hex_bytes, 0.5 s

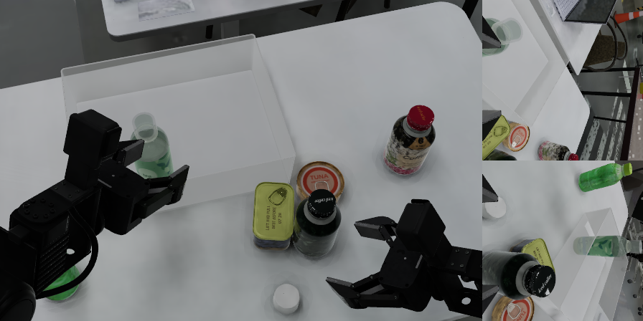R 140 759 310, -73 54 42, 49 -1 87, 85. L -105 661 397, 48 49 73, 84 -1 -54, 65. Camera 867, 0 85 52, 100 0 0

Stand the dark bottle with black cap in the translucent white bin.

8798EE8176598519102238698697D466B7AE902620
